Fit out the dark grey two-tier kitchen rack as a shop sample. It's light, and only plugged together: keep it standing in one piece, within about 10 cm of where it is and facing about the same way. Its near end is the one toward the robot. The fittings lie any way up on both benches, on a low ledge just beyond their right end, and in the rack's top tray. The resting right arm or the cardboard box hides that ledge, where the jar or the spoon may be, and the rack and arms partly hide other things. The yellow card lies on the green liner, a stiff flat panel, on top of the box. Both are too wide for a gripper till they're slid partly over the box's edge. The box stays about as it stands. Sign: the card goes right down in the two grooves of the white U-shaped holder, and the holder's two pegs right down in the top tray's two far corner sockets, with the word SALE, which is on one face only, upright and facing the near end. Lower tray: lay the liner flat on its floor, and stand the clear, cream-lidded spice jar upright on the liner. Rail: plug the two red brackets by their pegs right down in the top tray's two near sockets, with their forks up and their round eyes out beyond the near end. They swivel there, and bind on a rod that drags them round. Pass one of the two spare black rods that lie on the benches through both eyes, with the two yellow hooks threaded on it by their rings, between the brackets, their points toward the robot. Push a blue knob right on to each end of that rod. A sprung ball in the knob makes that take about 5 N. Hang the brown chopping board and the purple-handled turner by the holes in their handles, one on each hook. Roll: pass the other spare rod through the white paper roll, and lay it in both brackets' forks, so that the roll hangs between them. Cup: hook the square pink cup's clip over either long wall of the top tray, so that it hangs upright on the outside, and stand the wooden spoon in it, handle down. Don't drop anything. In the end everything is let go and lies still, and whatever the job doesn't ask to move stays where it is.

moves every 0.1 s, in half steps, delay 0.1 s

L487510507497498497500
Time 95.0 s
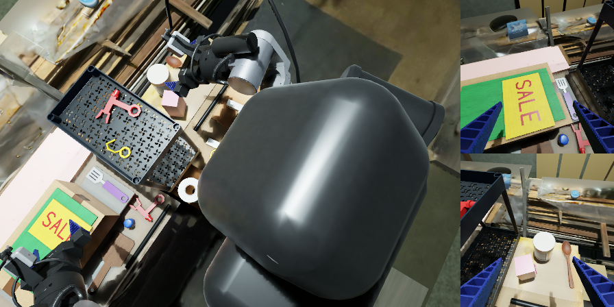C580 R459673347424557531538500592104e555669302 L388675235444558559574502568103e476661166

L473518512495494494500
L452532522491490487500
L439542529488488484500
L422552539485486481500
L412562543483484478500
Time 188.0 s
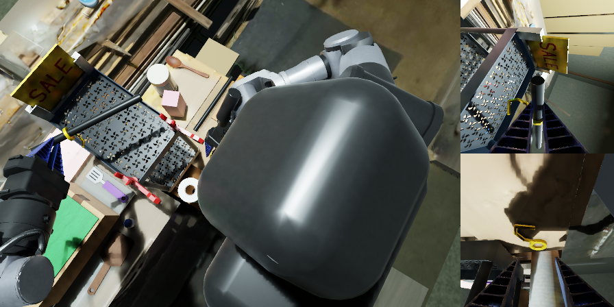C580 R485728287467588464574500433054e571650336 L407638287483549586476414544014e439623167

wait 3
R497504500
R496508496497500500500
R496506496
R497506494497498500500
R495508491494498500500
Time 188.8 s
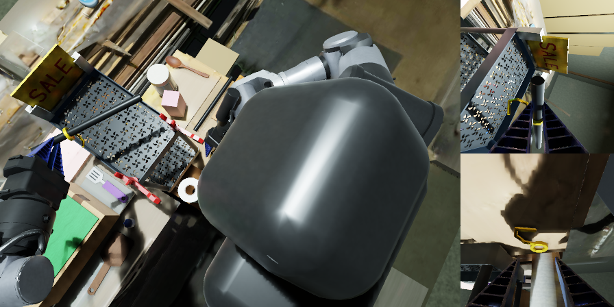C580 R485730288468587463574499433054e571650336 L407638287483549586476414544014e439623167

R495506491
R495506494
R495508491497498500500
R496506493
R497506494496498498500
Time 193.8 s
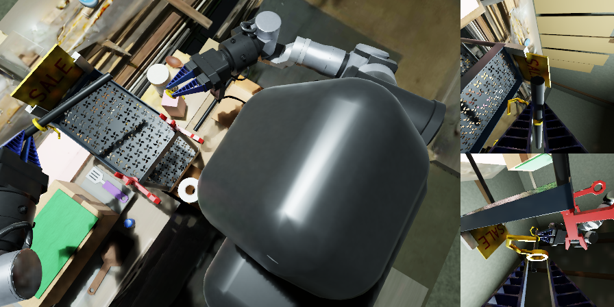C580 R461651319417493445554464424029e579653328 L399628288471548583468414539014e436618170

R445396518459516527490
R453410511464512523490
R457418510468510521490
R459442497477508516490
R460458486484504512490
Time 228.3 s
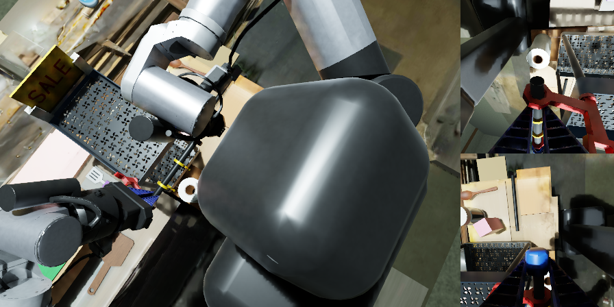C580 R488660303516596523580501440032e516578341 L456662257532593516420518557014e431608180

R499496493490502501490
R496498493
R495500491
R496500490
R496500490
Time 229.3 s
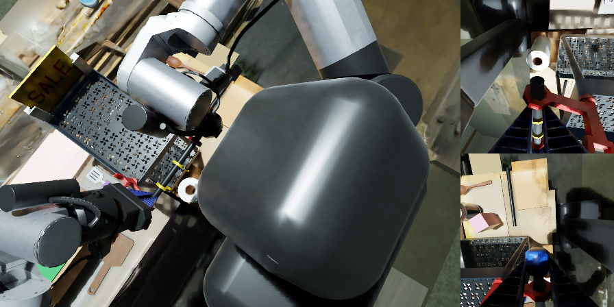C580 R486660300516597518579498439032e516578342 L455662256532594515420518557014e431607180

R500500500 L505498506
L505498506
R499500496 L504498504
R500500500 L504498504
R501500501 L506498503
L504498504
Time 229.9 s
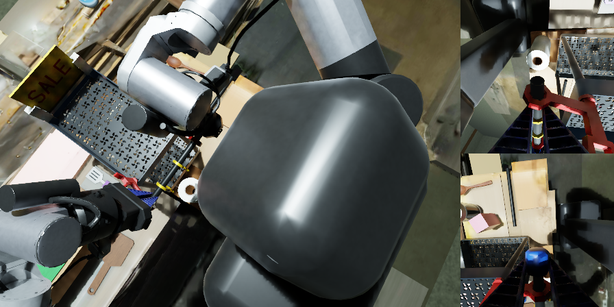C580 R487660301516597518579498439032e517578342 L455662257532594515420518557014e431607180

L504498502
L504498502
L504498502
L504498502
L504498502
L503498503
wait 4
R507500507
R513500518
R511498515
R504498507
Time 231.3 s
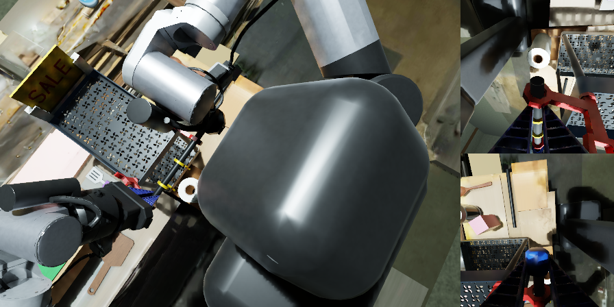C580 R488660302516597518579498439032e519578343 L456662257532593516420518557014e431608180

R503500503
R503500503
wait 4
R499496499
R496496493497500497490
R496496493
R496498493
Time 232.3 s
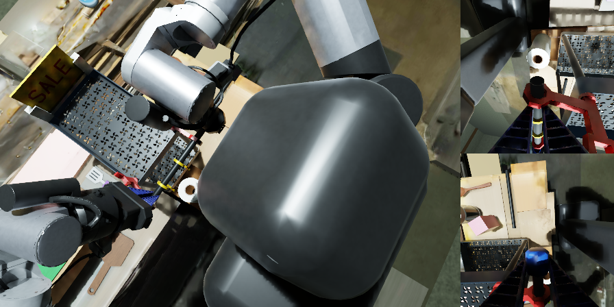C580 R488659302517597517579497439032e519578343 L456662257532593516420518557014e431607180

R496500493
R495500491
R495498491
R495498488e495490491
R493498487e493490490
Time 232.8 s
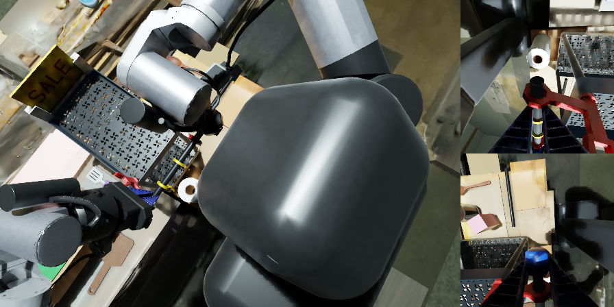C580 R487659301517597517579497439032e517578342 L456662257532593515420518557014e431607180

R491500487
R489500485
R488500484 L503500503
R500500500500500500490 L504500504
R500500500 L505498506
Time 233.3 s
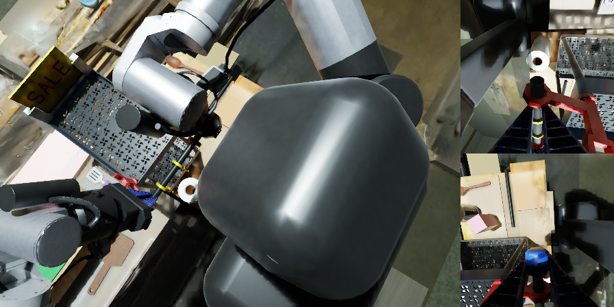C580 R487660300519597518579496439032e516577341 L455662257531594515419518556014e431607180

L504498504
R499500496 L504498502
R499500499 L506498503
R501500501 L504498502
L504498502
L504500502
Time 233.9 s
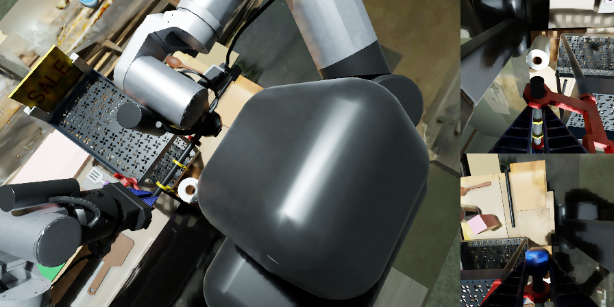C580 R487659301518597518579496439032e517577341 L455662257532594515419518556014e431607180

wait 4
R505500509
R513500518
R511500515
R505500506
hold
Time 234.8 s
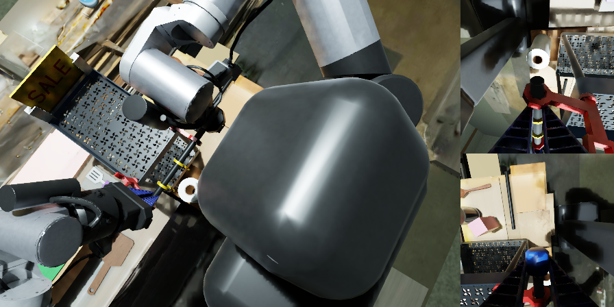C580 R488659303518597518579496439032e518577342 L456662257532593516420518557014e431607180

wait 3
R500500500506500495490
R500500500513498491490
R499500496516496488490
R500498497516498488490
R499498499515498489490
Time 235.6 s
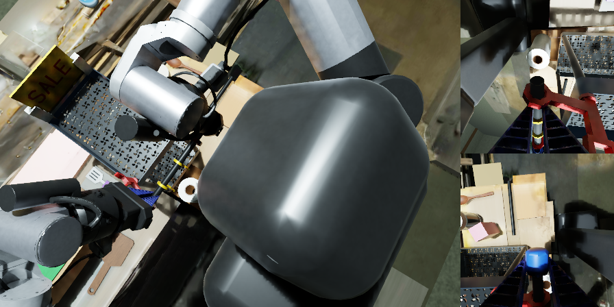C580 R489659303524593526580496440032e513577338 L456662257532593516420518557014e431608180

R499500499515498489490
R499500499515498489490
R499498499515498489490e469488458
R499498499515498489490e471486453
R497498497515498489490
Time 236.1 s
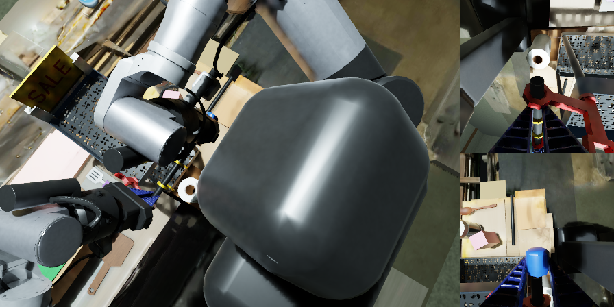C580 R489659303532586538580496441032e504577329 L456662257532593516420518557014e431608180

R499498499516498488490
R499498499516498488490
R497500494507498493490
R496500493
R496500493e498486483
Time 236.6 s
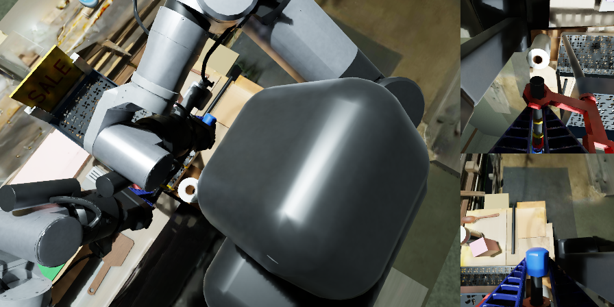C580 R488659302538579547581496442032e498577320 L456662257532593516420518557014e431608180

R495500491e497484479
R493498493
R493500490
R493500490
R492500488
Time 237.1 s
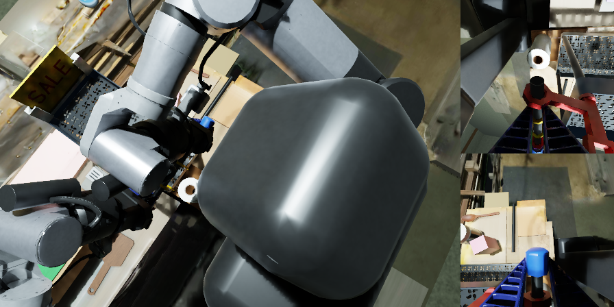C580 R487659301539579548581496442032e498576317 L456662257532593515420518557014e431608180

R493500490
R495500491
R496500493 L500498503
R496500493
R496500493
R496500493
R496500493
R496500493
R497500494500500500490
R499500496
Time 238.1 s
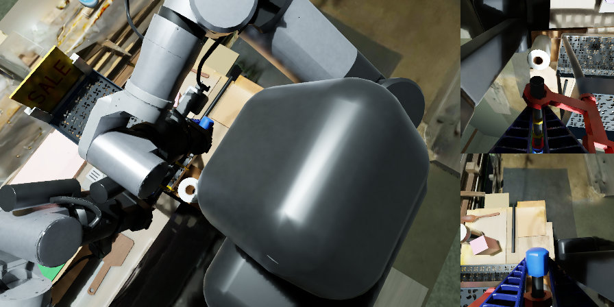C580 R487659300539578548581495442032e497576317 L456662257532594515420518557014e431608180

R499502496494500505490
R499504496487500509490
R497502497485500511490
R499504496487500509490
R499504496486500508490
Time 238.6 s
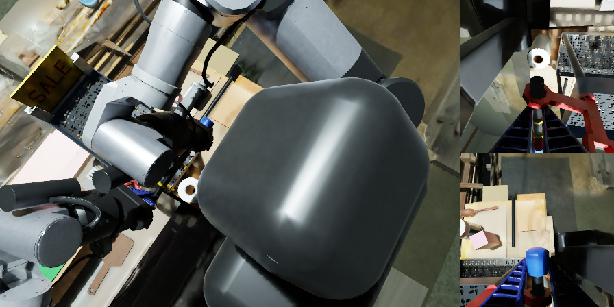C580 R486660300535584542581496442032e500574321 L456662257532593516420518557014e431607180

R500504497484500509490
R500502497485500511490
R500502497485500511490
R498502491491500505490e510514523
R496502490e494518505
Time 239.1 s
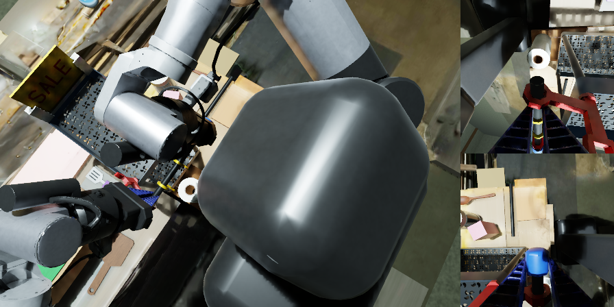C580 R486661300527591531581495442032e506574329 L456662257532593516420518557014e431607180

R493502487
R493500487
R491500484
R491500484
R491498484
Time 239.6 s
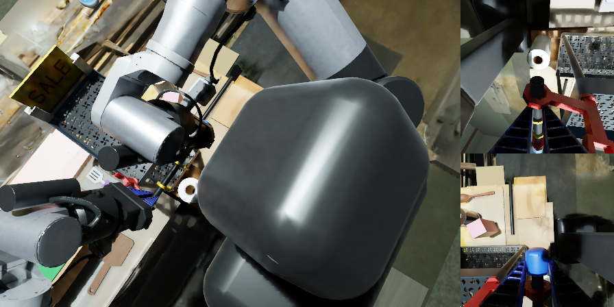C580 R485661298528591531581495442032e505576329 L456662257532594515420518557014e431607180

R491498484
R491500484
R491500481
R490500480 L503500503
R487500477 L504500504
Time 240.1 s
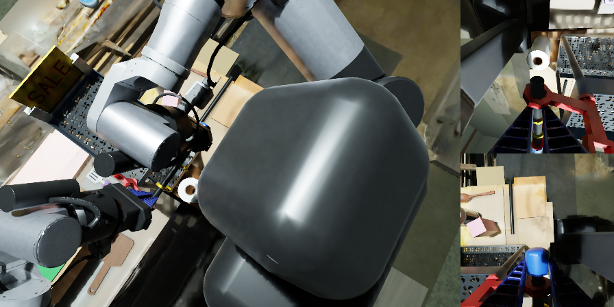C580 R484661297529590532581495442032e503576327 L455662256532594515420518557014e431607180

R500500500500500500490 L505498506
R500500500 L505498506
L505498506
R497500494 L503498503
R499500496 L504498502
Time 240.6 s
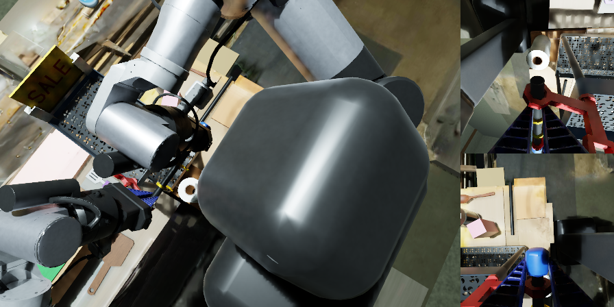C580 R484661297529590532581495442032e503576327 L455662257532594515420518557014e431607180

R501500499 L504498502
R499500499 L503498503
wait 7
L503500500501500499520
L503500500501500499520
L501500499499500499515
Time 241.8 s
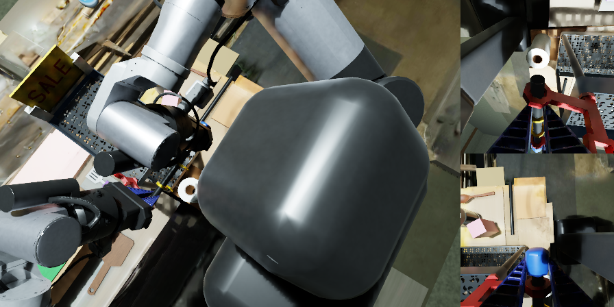C580 R484661297529590532581495441032e503576327 L456662258532593516420518557024e431607180

L499502496
L499504496
L499504496
L499504496
L493482493
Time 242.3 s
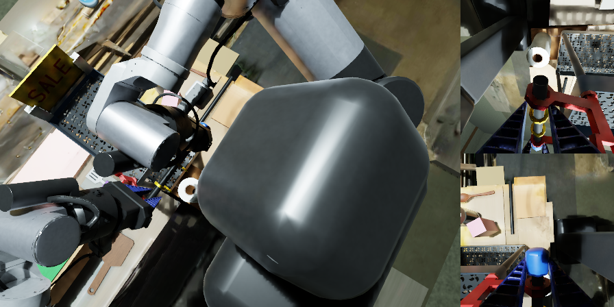C580 R484661297529590532581495442032e503576327 L456662258533593516420518557032e431607180

L486460488
L469444485498496504521
L461442481498492504521
L447464478494476508512
L436490475490462512500
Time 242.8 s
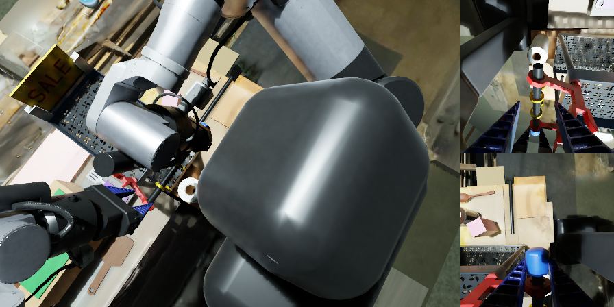C580 R484661297529590532581495442032e503576327 L450651255530594517417518552052e431602178

L428514469487452515500e513466461
L422528466487446515500e514472460
L428564460488446514500
L438596462492448512500
L455622460495454507500
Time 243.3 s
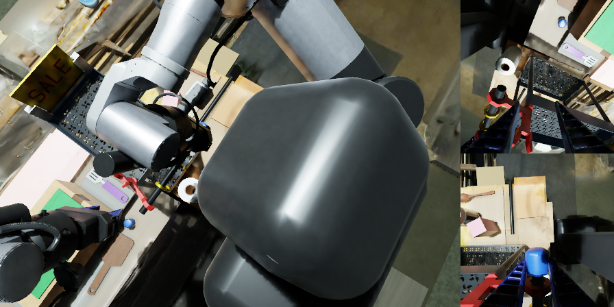C580 R484661297529590532581495442032e503576327 L430658249510598519401508508052e434597170

L463630463497460506500
L472638463497464503500
L477640467499466501500
L482644465499466501500
L480644467500466503500e517582489
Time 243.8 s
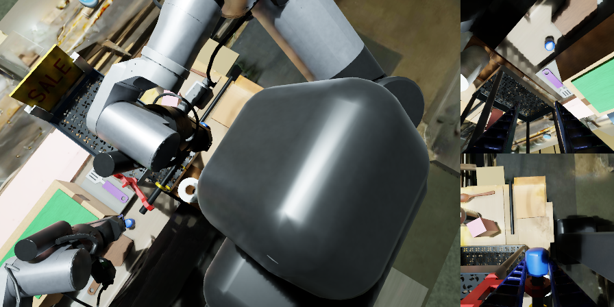C580 R484661297529590532581495442032e503576327 L420691242496598521404502472052e437607163

L482636468501468501500e521586494
L484626471501470501500
L483604472499476501500
L491588476497480500500
L490560480499486501500
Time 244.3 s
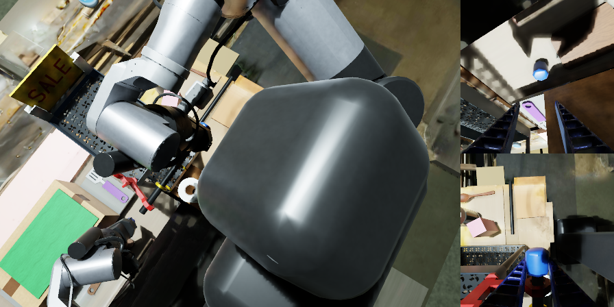C580 R484661297529590532581495442032e503576327 L414721237488597521414500449052e441624163

L498544483500490500500
L498524489
L503512492
L502504493
L502504493
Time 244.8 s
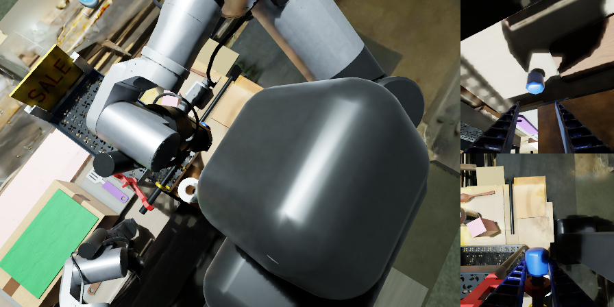C580 R484661297529590532581495442032e503576327 L413728236486597521417500444052e443629164

L502504493
L502504493
L500502494
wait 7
L501518504500494500500
L502534509500488500500
L507542510500490500500
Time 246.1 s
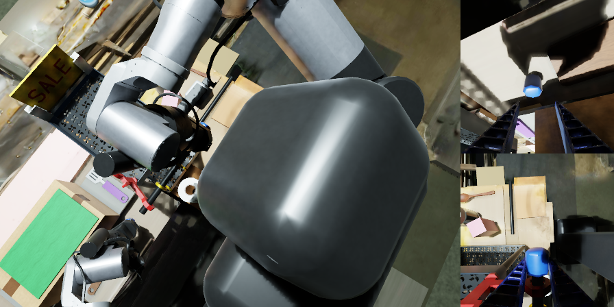C580 R484661297529590532581495442032e503576327 L413731236485597520419500441052e443631164

L502540509500492500500
L501536507
L498532507
L497518503500500500460
L500506503501500501460
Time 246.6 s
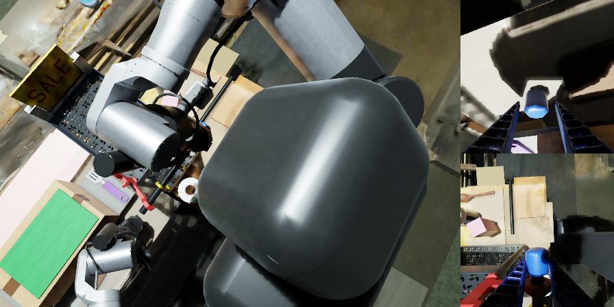C580 R484661297529590532581495442032e503576327 L413740237485597519422500437046e445637168

L500500503501500501461
L503500503500500500468
L503500503500500500468
L503500503500500500468
L501500504
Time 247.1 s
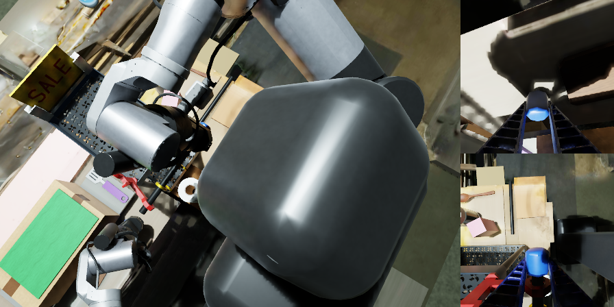C580 R484661297529590532581495442032e503576327 L413740237484597519423499437032e445637168

L501500504
L503500503
L503500503
L501500504
L501500504
L503500503
L503500503
L503478503
L503456503
L505430506506498495490
L509418510510496488490
L517412509519488474490
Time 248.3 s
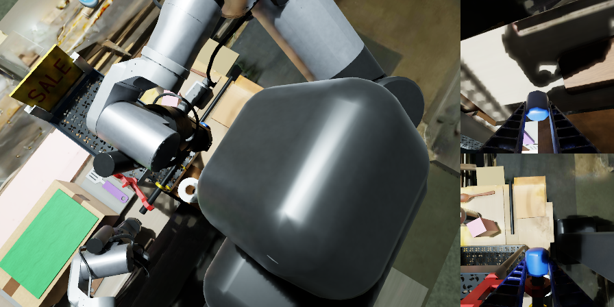C580 R484661297529590532581495442032e503576327 L415731236488597520424503435032e444632164

L526412511529482460490
L527410505533478453490e515462454
L528408501533476450490e522474456
L527408500532474449490
L527408500532474449490
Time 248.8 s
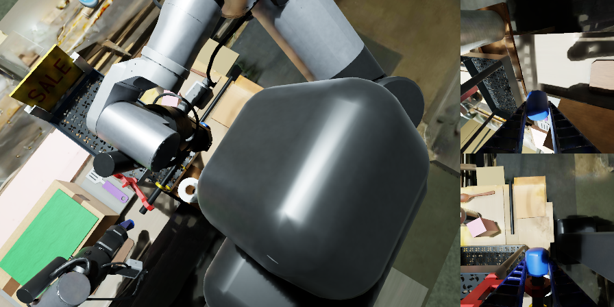C580 R484661297529590532581495442032e503576327 L424707238521586546447549431032e446621154

L530408500532474449490
L530408500532474449490
L530410500533476450490
L531410498532476449490
L531412498532476449490
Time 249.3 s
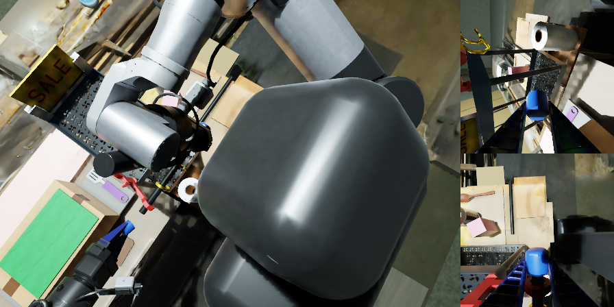C580 R484661297529590532581495442032e503576327 L433682239542552575495583445032e452619146

L531416498530476450490
L528428498526480457490
L527436500523484463490
L525456510517488474490e537524485
L526474517513492482490e534532490
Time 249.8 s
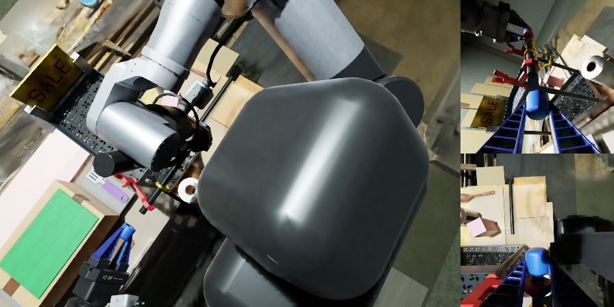C580 R484661297529590532581495442032e503576327 L440663239540515591538587469032e461621140

L522488524509496492490
L517502525
L512502516
L507498507
hold
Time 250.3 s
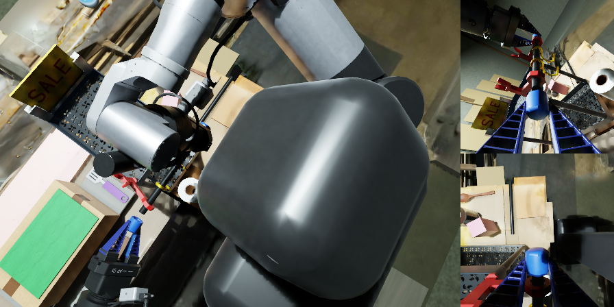C580 R484661297529590532581495442032e503576327 L444662243538509592544586474032e465625139

hold
hold
L501498507501502499490
L502498511503506497490
L502500511502506496490
L502500511502506496490
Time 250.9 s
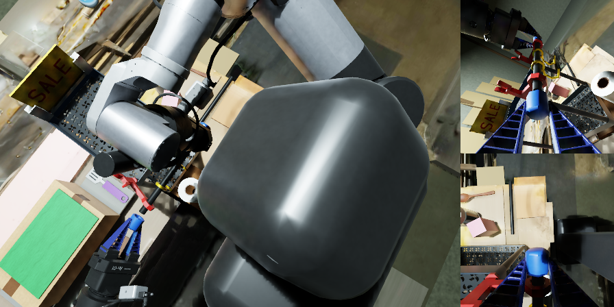C580 R484661297529590532581495442032e503576327 L445661244540507591544586474032e464627140

L504500510e501520510
L502498509e507516505
L501496507
L504498507
L505498506
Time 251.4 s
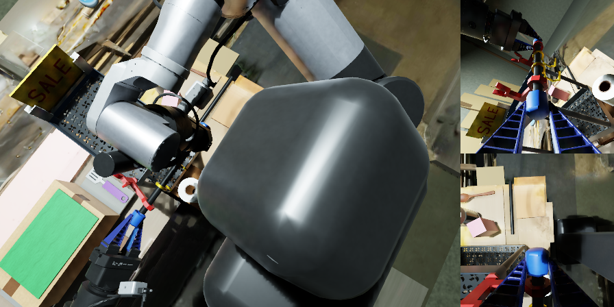C580 R484661297529590532581495442032e503576327 L446661246542506590545585473032e463630142

L505498506
L507500507
L508500509
L507500507
L507500507
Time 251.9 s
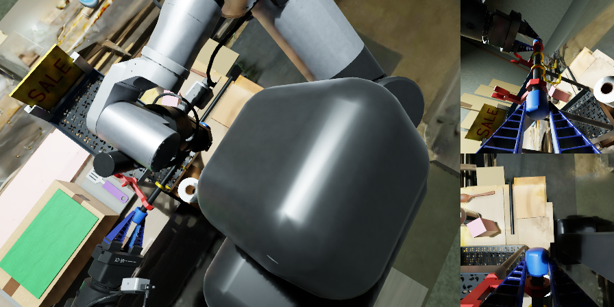C580 R484661297529590532581495442032e503576327 L447661248542506590545585473032e464630142

L507500510
L504498507
L507498507
L508498509
L507498507
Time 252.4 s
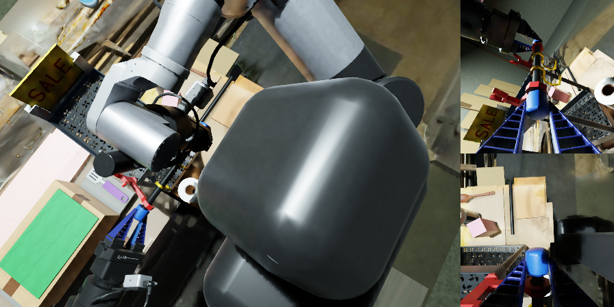C580 R484661297529590532581495442032e503576327 L448661250542506590545585473032e464630142

L507498507
L508498512
L507496507
L508496509
L511496512
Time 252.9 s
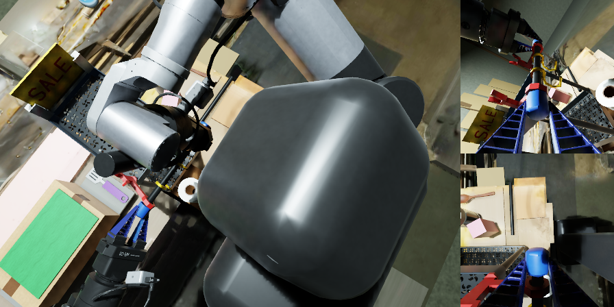C580 R484661297529590532581495442032e503576327 L449662251542507591545585473032e464630142

R499500496 L511496509
R497502494 L500500500500500500490
R496502493 L500500500
R496500493 L500500500
R496500493
R497500494 L500498497
R497500494 L497498494
R496500496 L499498496
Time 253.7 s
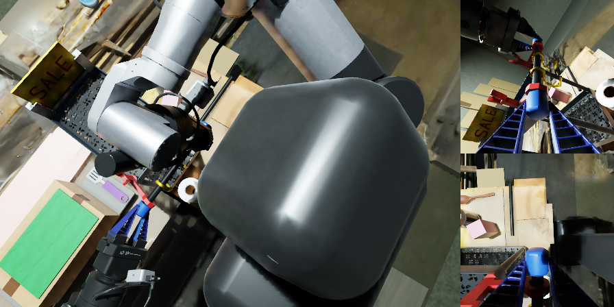C580 R485661297529590532581495442032e503576327 L449662251541507591545585473032e464630142

hold
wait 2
R499500499500500500520 L500500500500500500520
R499500499500500500520 L500500500500500500520
R499500499500500500516 L500500500500500500517
hold
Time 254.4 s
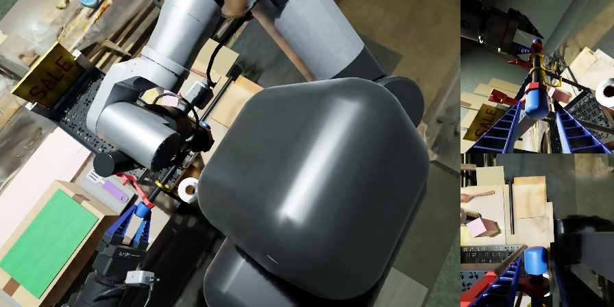C580 R484661297529590532581495441049e503576327 L449662251542507591545585473049e464630142

hold
hold
hold
R497482494 L491498481
R491462487 L482496462
R482448487 L474500448500500503540
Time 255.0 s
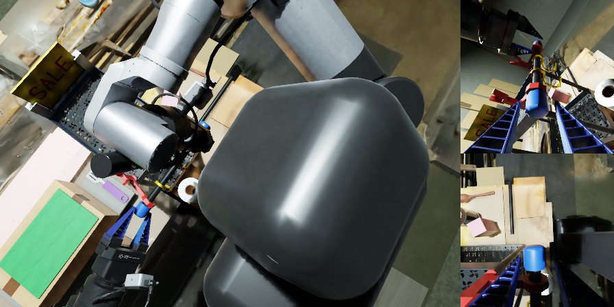C580 R484659296529590532581495441050e504575327 L448661249542506590545585473051e464630142

R482446489499500501500 L474502439501502507540
R494470517494500508500 L490516457502506520534
R505496541492498512500 L508526476503510530515
R521520573488498516500 L529536487507518543506
R529534588484498518500 L539544492509522554500
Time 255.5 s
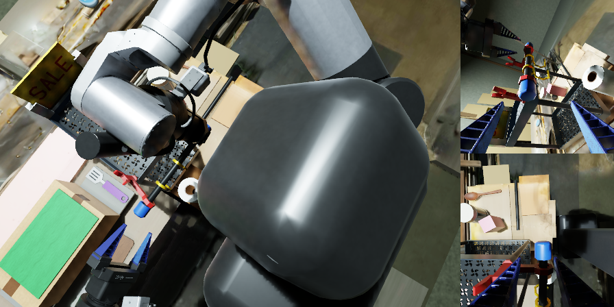C580 R482652300522594528582498443050e511572332 L447665238547512587527592473098e465628140

R535552603482498519500e626540607 L547550498512526560500
R537564608482498522500e645550595 L550552501513528564500
R538582601481498520489 L546556506513528567500
R536594592482498519489 L542558513511528566500
R539606587484500515493 L536562521511528566500
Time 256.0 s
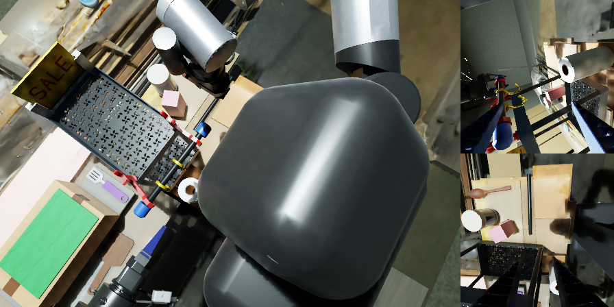C580 R487667326500599512584506446043e542581354 L459680238554535577464592484099e468632141

R538612582485502514500 L533564527510528564500
R534618575485502514500 L528566537512528563500
R532624574487502512500 L524566543512528563500
R532626574488502511500 L519568550510526561500
R532626574488502511500 L518568555512526560500e512546527
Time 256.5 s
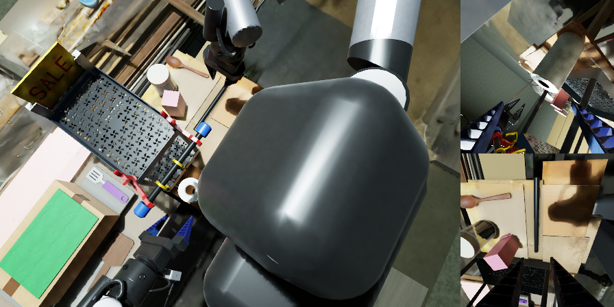C580 R493696346485599499584513447040e561591358 L465699246543559568416554506099e470638143

R529618563490504509500e508568503 L516562553511524553500e514546530
R529608561491504508500e506576500 L514556547509522549500
R518586549491502508500 L511544539508518541500
R517572545494504508500 L511536533507514531500
R510550532497504506500 L506524524503510521500
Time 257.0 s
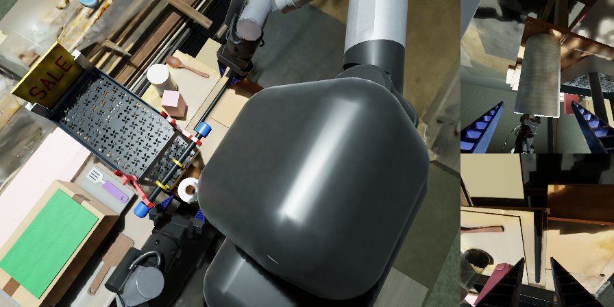C580 R498722360475596490583516446040e562607358 L468714256527570566404511527099e473647149

R512536522499502501500 L504516516502506514500
R502516509 L500506508501502507500
R506506503 L501502504
hold
hold
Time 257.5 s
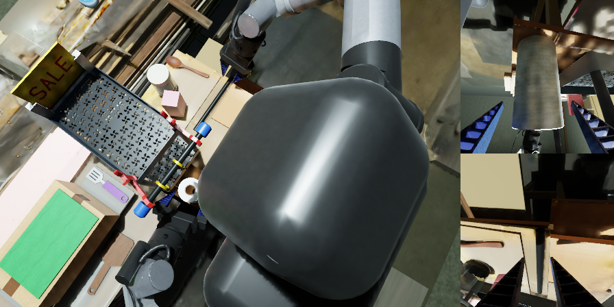C580 R499728364473596489582517446040e562613357 L468717259523572566405502530099e474650151

hold
hold
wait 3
L501516507
L504532513501496499500
L505536514
